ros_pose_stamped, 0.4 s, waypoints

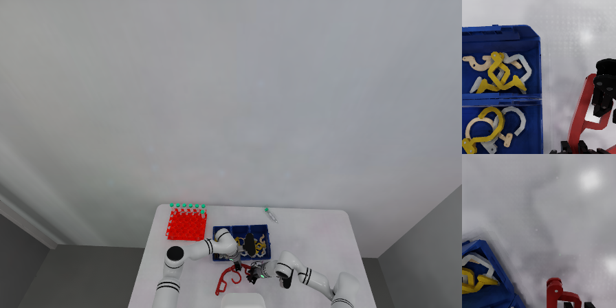R 313 -40 75, 18 37 -91, -93 37 -3, 18. L 360 5 74, 3 -18 -98, -100 -3 -3, 12. Camera -58 28 1317, 68 1 -73, -1 -100 -2
right_pose: {position: {x: 0.3129, y: -0.0404, z: 0.0754}, orientation: {x: -0.553, y: 0.807, z: 0.105, w: 0.181}}
right_gripper: {position: 0.0176}
left_pose: {position: {x: 0.3596, y: 0.0050, z: 0.0739}, orientation: {x: 0.715, y: -0.693, z: 0.074, w: 0.052}}
left_gripper: {position: 0.0122}

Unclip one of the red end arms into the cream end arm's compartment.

right_pose: {position: {x: 0.3142, y: -0.0387, z: 0.0712}, orientation: {x: -0.555, y: 0.805, z: 0.106, w: 0.181}}
right_gripper: {position: 0.0000}
left_pose: {position: {x: 0.3597, y: 0.0050, z: 0.0739}, orientation: {x: 0.714, y: -0.694, z: 0.074, w: 0.052}}
left_gripper: {position: 0.0000}
